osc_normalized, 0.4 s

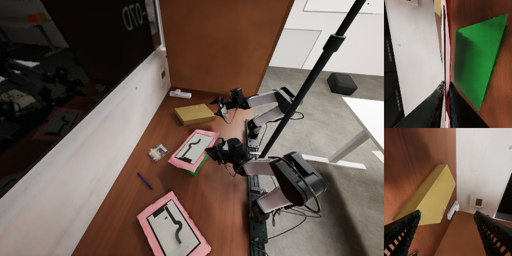R 288 -357 148, 90 -1 -43, 43 -8 90, 89. L 278 0 137, 83 -39 -40, -37 16 -92, 6. Camera 257 492 835, 15 -67 -73, -98 -21 0

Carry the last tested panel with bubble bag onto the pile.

[0.000, 0.000, 0.000, 0.000, 0.000, 0.000, -1.00, 0.017, 0.022, 0.000, 0.002, 0.002, 0.017, 1.00]
